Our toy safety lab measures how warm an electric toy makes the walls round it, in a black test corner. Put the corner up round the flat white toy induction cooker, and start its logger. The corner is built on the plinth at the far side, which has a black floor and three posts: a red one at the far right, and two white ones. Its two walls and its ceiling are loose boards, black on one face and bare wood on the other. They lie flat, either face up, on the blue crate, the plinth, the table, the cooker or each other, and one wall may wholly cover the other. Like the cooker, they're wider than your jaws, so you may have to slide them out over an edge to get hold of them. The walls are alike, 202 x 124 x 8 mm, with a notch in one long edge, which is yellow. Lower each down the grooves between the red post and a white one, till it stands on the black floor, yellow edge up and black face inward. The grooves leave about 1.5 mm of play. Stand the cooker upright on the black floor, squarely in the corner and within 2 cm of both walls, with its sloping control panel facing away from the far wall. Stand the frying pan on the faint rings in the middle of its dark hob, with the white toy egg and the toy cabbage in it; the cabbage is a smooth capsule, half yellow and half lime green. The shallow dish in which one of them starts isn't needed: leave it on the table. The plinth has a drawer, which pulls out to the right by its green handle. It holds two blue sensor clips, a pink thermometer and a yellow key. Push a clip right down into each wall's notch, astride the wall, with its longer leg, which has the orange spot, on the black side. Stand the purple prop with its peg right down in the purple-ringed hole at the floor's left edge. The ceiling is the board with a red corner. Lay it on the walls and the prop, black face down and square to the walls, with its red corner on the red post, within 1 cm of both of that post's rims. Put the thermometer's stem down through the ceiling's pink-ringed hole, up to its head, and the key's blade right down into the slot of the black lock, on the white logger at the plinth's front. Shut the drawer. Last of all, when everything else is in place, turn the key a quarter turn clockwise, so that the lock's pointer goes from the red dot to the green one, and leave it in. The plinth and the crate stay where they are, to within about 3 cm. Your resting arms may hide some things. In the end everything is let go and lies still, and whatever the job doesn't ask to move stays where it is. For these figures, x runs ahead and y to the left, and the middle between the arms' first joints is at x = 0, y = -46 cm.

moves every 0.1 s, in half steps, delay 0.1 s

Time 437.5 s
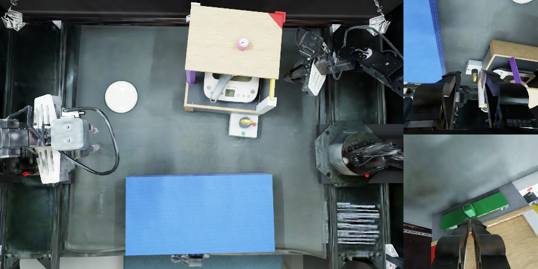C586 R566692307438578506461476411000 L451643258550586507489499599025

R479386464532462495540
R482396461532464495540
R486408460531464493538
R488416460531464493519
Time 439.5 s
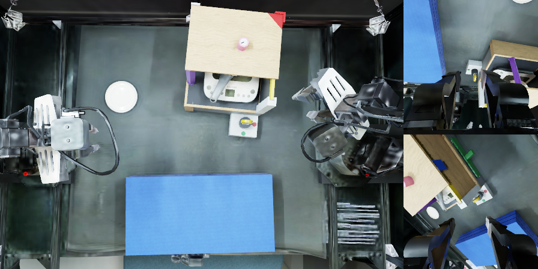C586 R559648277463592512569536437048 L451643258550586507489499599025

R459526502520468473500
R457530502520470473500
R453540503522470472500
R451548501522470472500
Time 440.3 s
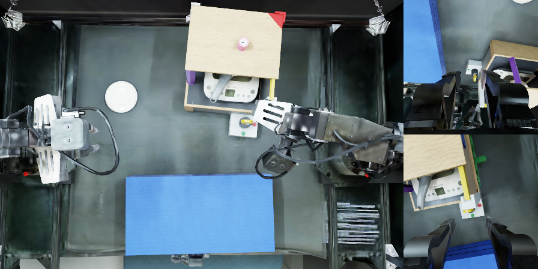C586 R546665275491597523595515472048 L451643258550586507489499599025

R467554500515482484500
R467562498514482482500
R479542499510488489500
R488536501506492492500
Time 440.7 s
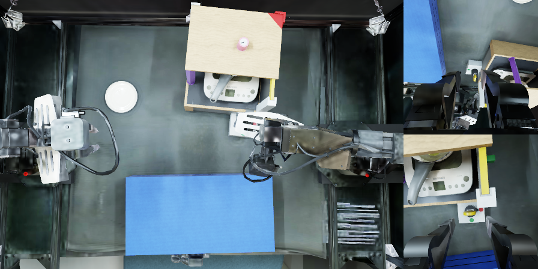C586 R541674274498596529598507483048 L451643258550586507489499599025

R492536502505494495500
R494538501505496495500
R494532499505496497500
R496526501505496497500
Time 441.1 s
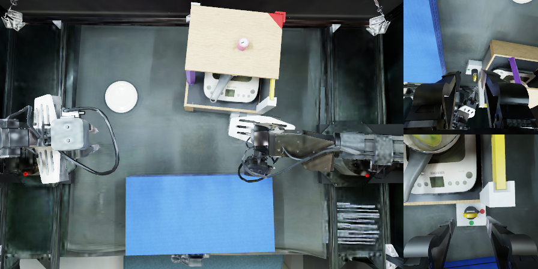C586 R540681274501595531599503486048 L451643258550586507489499599025

R496522501503496497500
R496518501
R498516500503496497500
R499516502
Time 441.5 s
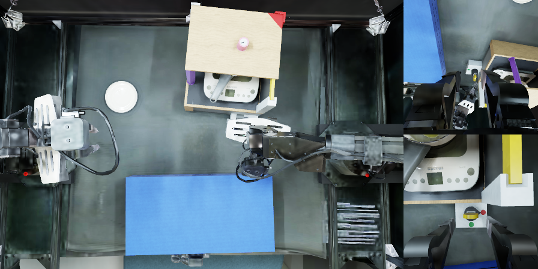C586 R539685274503595532599501488048 L451643258550586507489499599025

R499516502
R499510502
R499504502
hold
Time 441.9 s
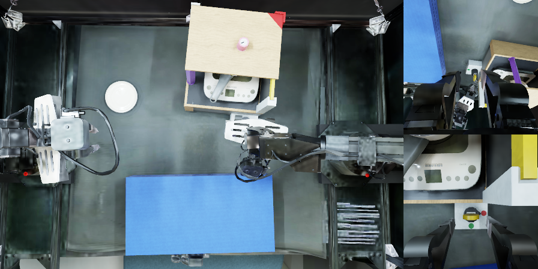C586 R539687274503595532599500489048 L451643258550586507489499599025

hold
hold
hold
hold
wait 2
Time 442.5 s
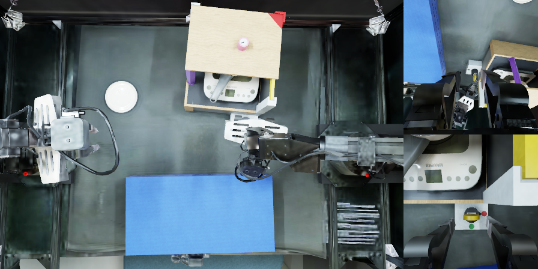C586 R539688274503594533599500489048 L451643258550586507489499599025

hold
R500510500
R500518500
R500518500
R500520500
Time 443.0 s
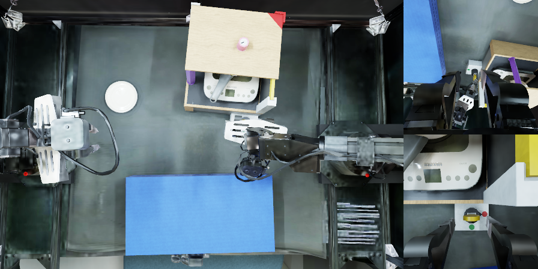C586 R539689274503594533599501489048 L451643258550586507489499599025

R500520500
R502520500
R502516500
R500516500
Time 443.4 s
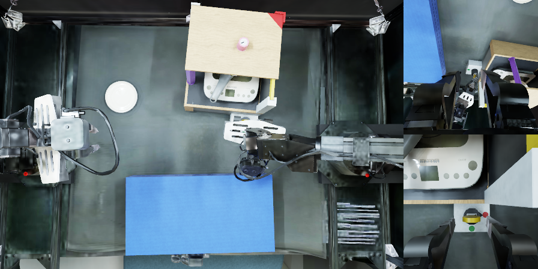C586 R539692274503594533599501489048 L451643258550586507489499599025

R500516500
R500514500
R502510500
R502508500
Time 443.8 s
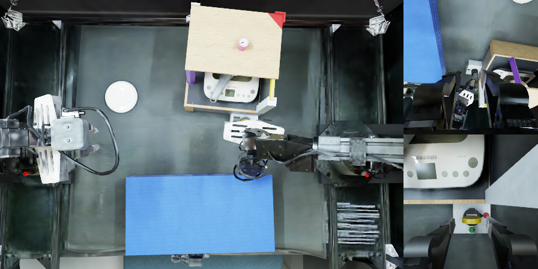C586 R539694274503594533599501489048 L451643258550586507489499599025

R502506500
R502504500
hold
hold
R502502500501498498460
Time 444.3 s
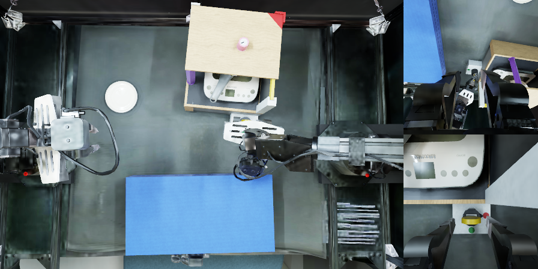C586 R539694274503594533599501489048 L451643258550586507489499599025

R500502500501498498460
R500500500500500500465
R500500500500500500470
R500500500500500500470
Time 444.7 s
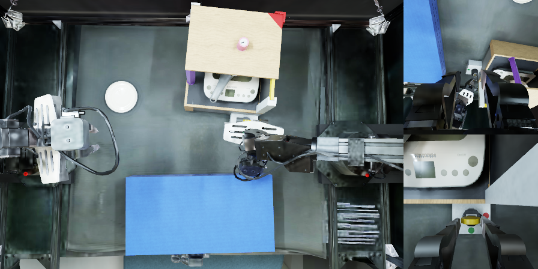C586 R539695274503594534600500490031 L451643258550586507489499599025

R500500500500500500470
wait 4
R500500500500516500490
R502500500500534500490
R500500500500544500490
R500500500498546499490
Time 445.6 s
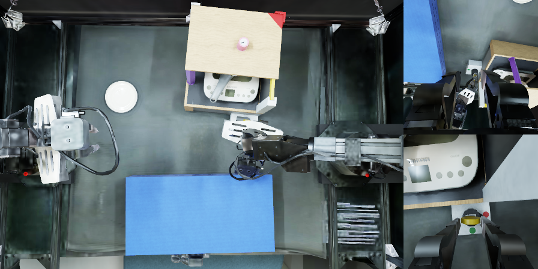C586 R539695274507594534598501478031 L451643258550586507489499599025

R500500500498546499490
R500500500498548500490
R502502500498548500490
R501502498496548501490
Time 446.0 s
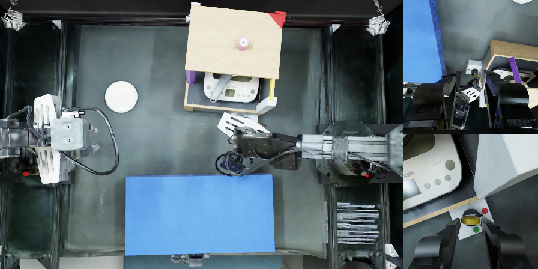C586 R539695274516594531588501452031 L451643258550586507489499599025

R501500498496548499490
R501502498496548499490
R501500498498548499490
R501502498498548500490
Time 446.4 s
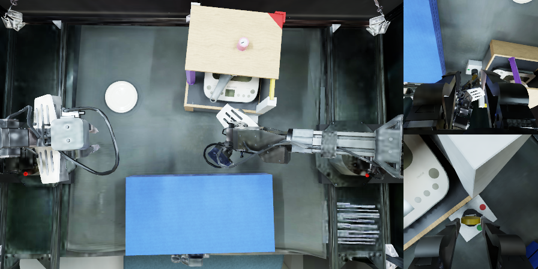C586 R539695274524594525571501429031 L451643258550586507489499599025

R501500498498548500490
R501502498496546501490
R501500498496546499490
R501500498496548499490
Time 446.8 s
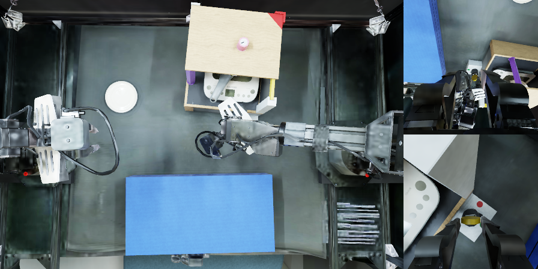C586 R540695274529594517548501413031 L451643258550586507489499599025

R499500496496548501490
R501500498496548501490
R501500496496548501490
R500500498496548499490
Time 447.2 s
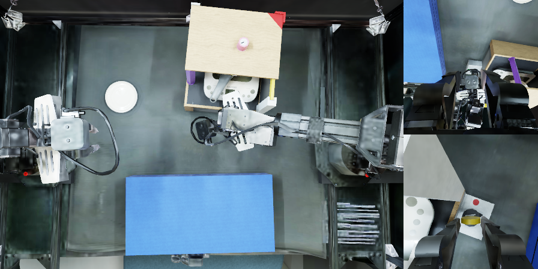C586 R540695274532594508521501402031 L451643258550586507489499599025

R499502496498548499490
R501500496498548499490
R501500496496546501490
R501500496496546501490
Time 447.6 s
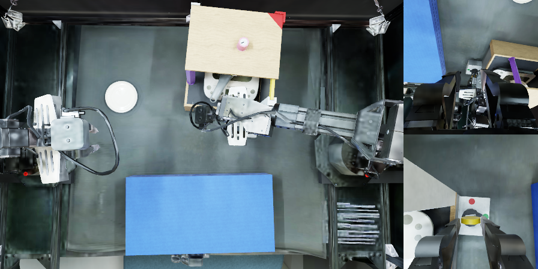C586 R540695274533594498493501400031 L451643258550586507489499599025

R499500496496530501490
R500500498498514500490
R499500496
hold
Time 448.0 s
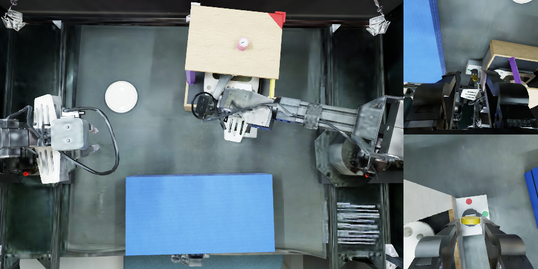C586 R540695274532594493477500403031 L451643258550586507489499599025

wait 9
R499500496498502500514
R499500496498502500508
R500500498498502500506
R500496502
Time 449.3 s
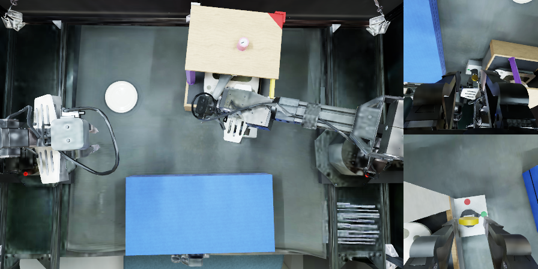C586 R540695273532594491476499403039 L451643258550586507489499599025

R500496502
R500496502
R501480504
R501462504
R499448502
R492438502
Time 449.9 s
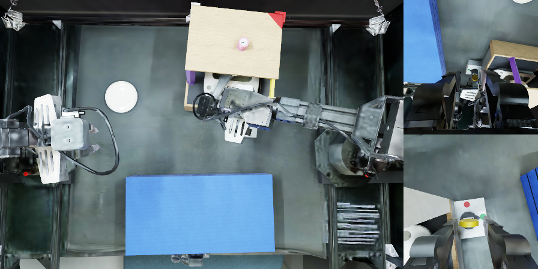C586 R541693273534593490476499403039 L451643258550586507489499599025

R479420474492500508500
R465402447481500515500
R455402416472498519500
R453408396466496522500
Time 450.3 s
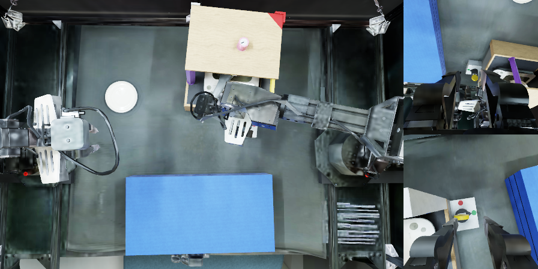C586 R539681268531594483475491404039 L451643258550586507489499599025

R456414385465492525500
R461414382463492525500
R471410379463490527500
R480408381465488527500
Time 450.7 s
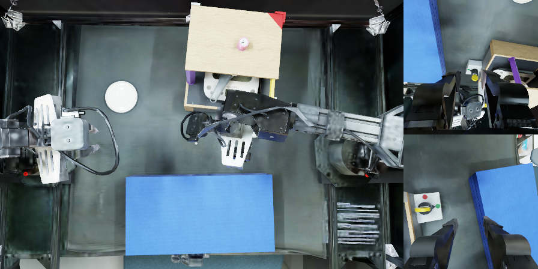C586 R532668249521591464480468407039 L451643258550586507489499599025

R495404384468486528500
R508402385470486528500
R526400393476484530500
R542402400481484531500
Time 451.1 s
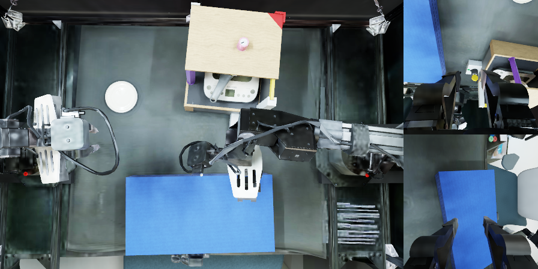C586 R532654229512585449492450414039 L451643258550586507489499599025

R559422428493486530500
R569442453503488528500
R568456474508492527500
R569474498517494527500
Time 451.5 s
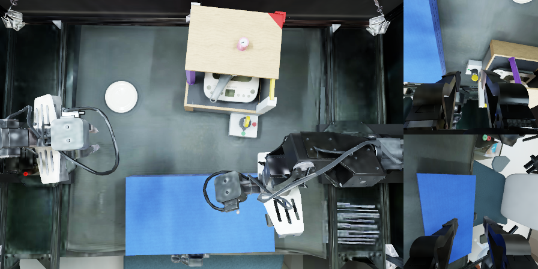C586 R542641218502585447507447415039 L451643258550586507489499599025

R571488520525496527500
R550498521522498522500
R541506533523500519500
R542514547529502520500
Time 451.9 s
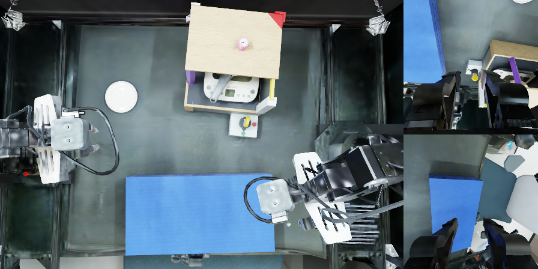C586 R553638221490590458515460410039 L451643258550586507489499599025

R532512538524502515500
R526512541524502515500
R525516545524502515500
R524514548524504515500
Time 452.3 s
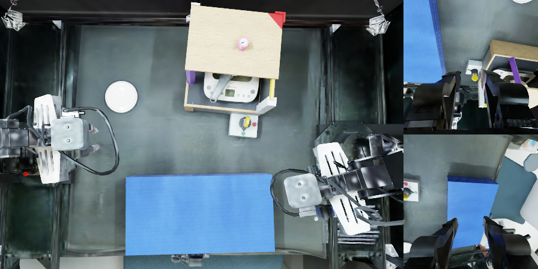C586 R559640229480594473516476404039 L451643258550586507489499599025

R511510528516502508500
R508510523514500505500
R506510523514500505500
R506508525514500505500
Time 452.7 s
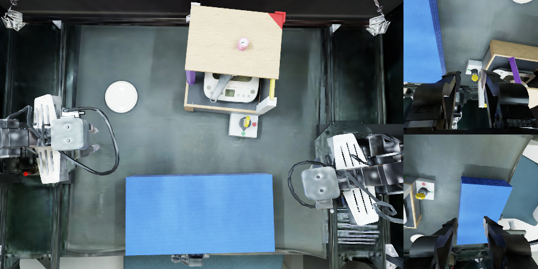C586 R563641235474595483515487402039 L451643258550586507489499599025

R503508520512500505500
R502508516509500504500
R499506515509500502500
R499506515509500502500
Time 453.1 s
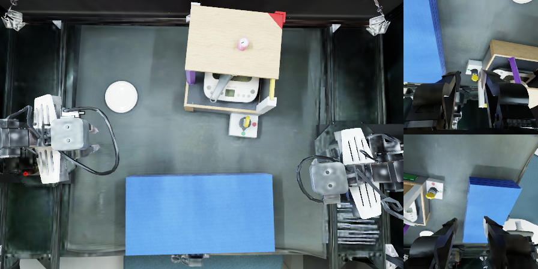C586 R565642240470595490514494401039 L451643258550586507489499599025

R501508514509500502500
R498506511507498502500
R495506505
R494506499
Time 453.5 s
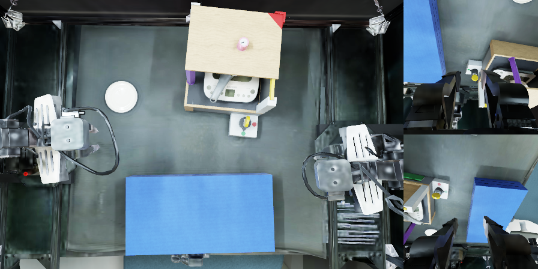C586 R566642242469595494513498401039 L451643258550586507489499599025

R494504499
R494504499
R493506498
R493504498
R496504499
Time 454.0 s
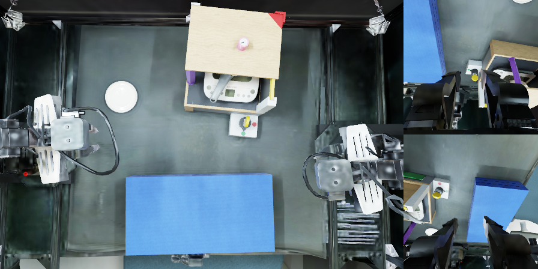C586 R566642242468595494513498401039 L451643258550586507489499599025

hold
hold
hold
hold
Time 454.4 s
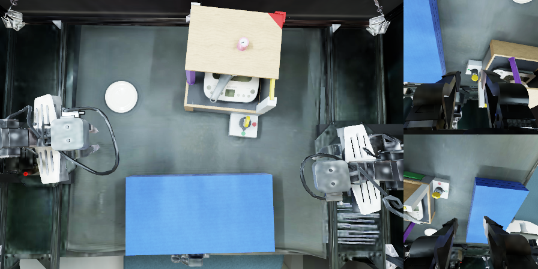C586 R565643242469595494514499401039 L451643258550586507489499599025

hold
hold
hold
hold
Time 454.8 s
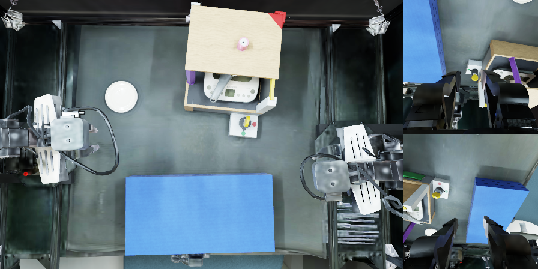C586 R565643242469595494514499401039 L451643258550586507489499599025

hold
hold
hold
hold
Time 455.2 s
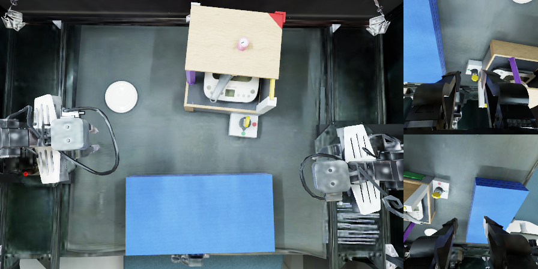C586 R565643242469595494514499401039 L451643258550586507489499599025

hold
hold
hold
hold
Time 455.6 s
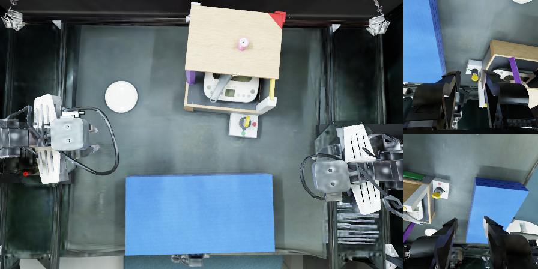C586 R565643242469595494514499401039 L451643258550586507489499599025

done
